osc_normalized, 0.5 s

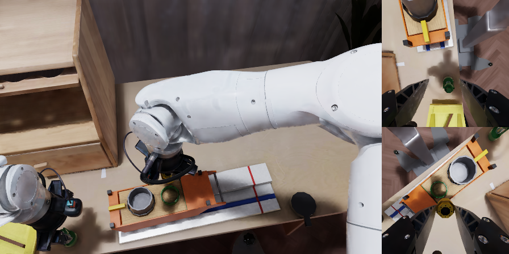R 384 3 166, -2 0 -100, 56 83 -1, 38. L 303 254 118, 1 -11 -99, -100 9 -2, 62. Camera 88 -12 817, 54 -8 -84, -14 -99 0

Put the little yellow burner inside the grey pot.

[-0.173, 0.288, 0.049, 0.000, 0.007, 0.260, 1.00, -0.028, 0.113, -0.046, 0.083, 0.003, -0.032, -0.43]
